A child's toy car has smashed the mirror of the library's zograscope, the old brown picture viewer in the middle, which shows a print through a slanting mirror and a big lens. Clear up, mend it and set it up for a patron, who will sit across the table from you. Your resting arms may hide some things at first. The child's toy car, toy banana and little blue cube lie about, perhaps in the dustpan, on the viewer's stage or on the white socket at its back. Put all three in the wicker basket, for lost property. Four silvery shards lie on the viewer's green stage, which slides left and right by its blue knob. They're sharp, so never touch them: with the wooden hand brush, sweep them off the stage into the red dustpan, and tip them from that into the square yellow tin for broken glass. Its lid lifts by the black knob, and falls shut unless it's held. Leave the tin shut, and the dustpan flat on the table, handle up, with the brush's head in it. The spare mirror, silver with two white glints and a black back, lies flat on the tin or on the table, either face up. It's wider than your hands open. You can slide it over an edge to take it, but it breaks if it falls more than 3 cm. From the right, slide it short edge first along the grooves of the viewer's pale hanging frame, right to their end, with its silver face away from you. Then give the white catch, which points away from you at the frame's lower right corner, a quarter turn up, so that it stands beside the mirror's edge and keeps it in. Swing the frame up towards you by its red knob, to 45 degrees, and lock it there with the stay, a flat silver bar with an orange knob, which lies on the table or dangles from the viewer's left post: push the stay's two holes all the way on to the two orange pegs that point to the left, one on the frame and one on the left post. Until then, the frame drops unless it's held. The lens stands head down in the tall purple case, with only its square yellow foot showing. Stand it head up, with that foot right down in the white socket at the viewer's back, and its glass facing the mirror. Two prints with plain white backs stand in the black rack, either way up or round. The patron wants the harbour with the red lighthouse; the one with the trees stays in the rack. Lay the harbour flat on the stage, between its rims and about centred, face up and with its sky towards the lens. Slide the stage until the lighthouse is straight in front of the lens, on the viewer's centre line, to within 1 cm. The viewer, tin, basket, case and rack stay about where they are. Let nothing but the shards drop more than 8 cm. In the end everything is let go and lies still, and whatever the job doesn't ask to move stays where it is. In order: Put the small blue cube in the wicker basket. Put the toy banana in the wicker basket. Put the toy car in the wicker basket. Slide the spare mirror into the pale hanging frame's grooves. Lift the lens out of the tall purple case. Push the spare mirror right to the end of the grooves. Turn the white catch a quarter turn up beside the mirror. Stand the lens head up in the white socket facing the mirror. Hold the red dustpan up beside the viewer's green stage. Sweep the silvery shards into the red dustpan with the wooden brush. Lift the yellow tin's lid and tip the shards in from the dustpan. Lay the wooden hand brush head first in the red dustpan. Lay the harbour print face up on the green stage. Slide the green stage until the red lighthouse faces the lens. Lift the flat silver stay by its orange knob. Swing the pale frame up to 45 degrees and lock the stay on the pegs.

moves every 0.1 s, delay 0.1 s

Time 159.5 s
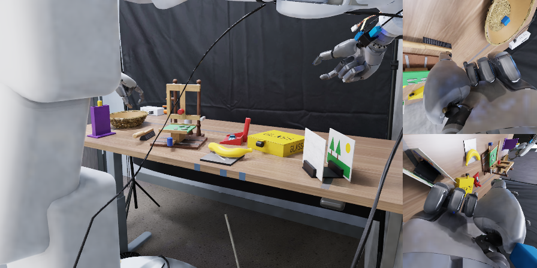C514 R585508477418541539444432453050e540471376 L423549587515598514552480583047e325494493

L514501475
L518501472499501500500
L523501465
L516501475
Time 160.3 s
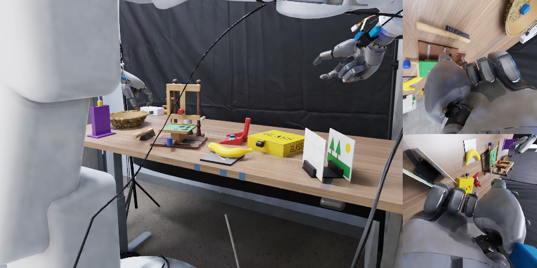C514 R585508477418541539444432453050e540471376 L436549568515598514554480582047e325497487

L519502476499501500506
L522502475499501500506
L529502469
L520501478
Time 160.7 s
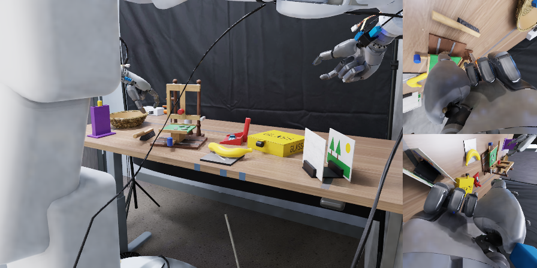C514 R585508477418541539444432453050e540471376 L444550559515598513555481581052e327501487

L522501477499502500500
L524502476
L531503470498502499500
L523502478498502499500
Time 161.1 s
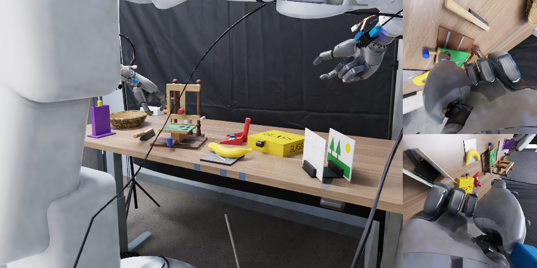C514 R585508477418541539444432453050e540471376 L452551551514598512556482581052e332506488

L523502480
L526503479499501500500
L532504471498502499500
L523502480
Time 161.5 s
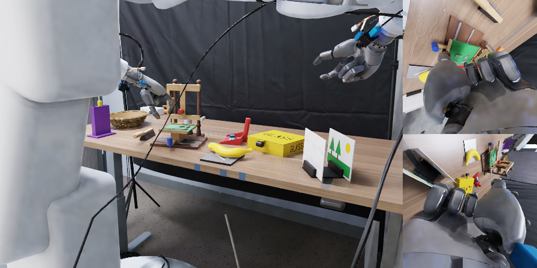C514 R585508477418541539444432453050e540471376 L461552543514598511558482580052e339513487

L523504480498502500506
L526506480499501501506
L533506475499502500500
L524504480
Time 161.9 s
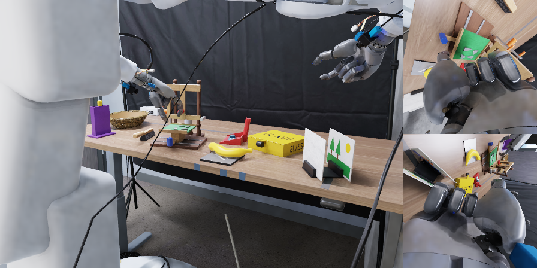C514 R585508477418541539444432453050e540471376 L471554536514598511559483579057e348520486

L524505481498502500500
L527507482
L533508477498502501500
L524506482
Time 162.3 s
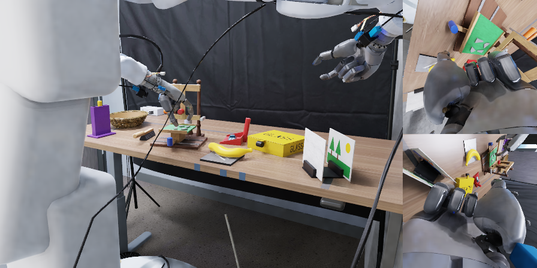C514 R585508477418541539444432453050e540471376 L480557529513599509560485578057e357525483

L525505484498502501500
L528508484
L534509480498502501500
L524507484
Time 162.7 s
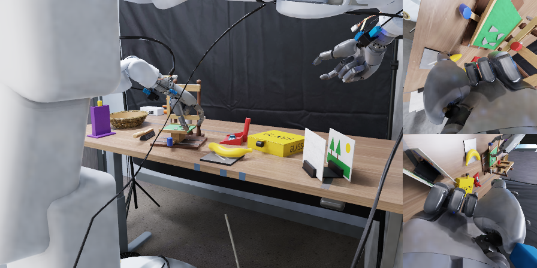C514 R585508477418541539444432453050e540471376 L490560523512599507562487577057e368529482

L524507487499502501500
L528509486499502502500
L531510484498503502500
L525507488498502502500
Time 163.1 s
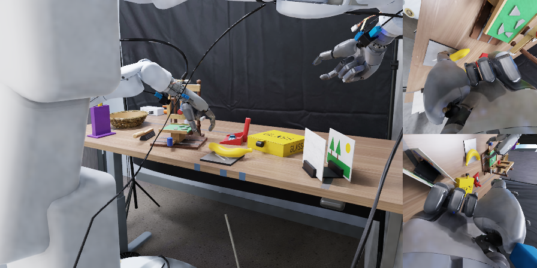C514 R585508477418541539444432453050e540471376 L500564517509599505564490576057e378531480

L519507492498502502500
L517506493498502503500
L515506494498502503500
L513504495498502502500
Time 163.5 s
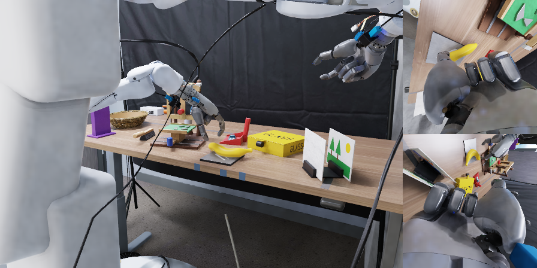C514 R585508477418541539444432453050e540471376 L508567514506600502567495574057e386531481

L510504496498502501500
L508503497499502501500
L508503497499501501500
L508503497499501501500
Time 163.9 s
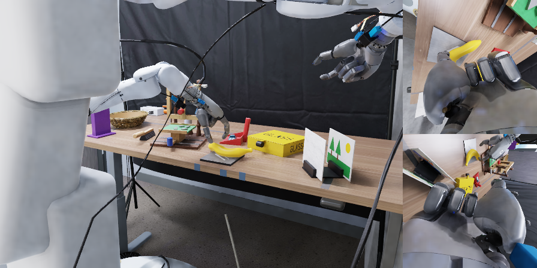C514 R585508477418541539444432453050e540471376 L511568513504600500569497573057e390531482

L507503496498501502500
L506502497
L504500498
L502500499
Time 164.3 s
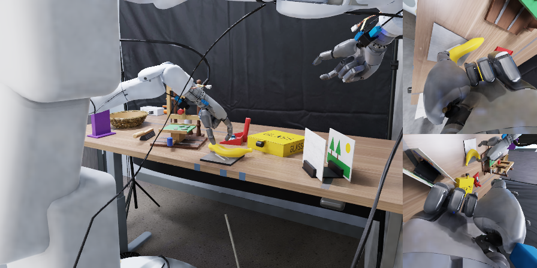C514 R585508477418541539444432453050e540471376 L514570512502600498569500572057e393531482

hold
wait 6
L498507499
L497513499500501500500
L495516498
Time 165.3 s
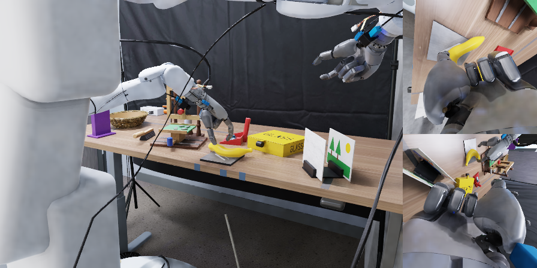C514 R585508477418541539444432453050e540471376 L514570512503600499570499572057e393531482

L495513499
L497510499
L498510499
L498510500
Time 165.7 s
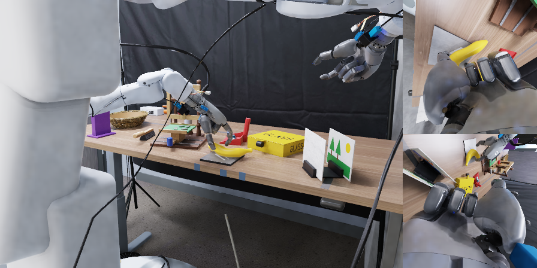C514 R585508477418541539444432453050e540471376 L513575511502600499570499571057e392531482

L498510500
L498510500
L498508500
L498505500500500500460
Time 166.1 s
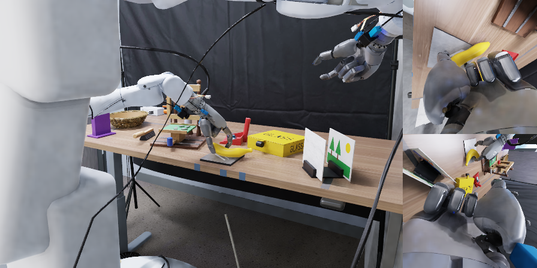C514 R585508477418541539444432453050e540471376 L513578511502600498570499571057e391531481

L499502500500500500460
L498501500500500501465
L498501500500500501474
L498502500500500500474
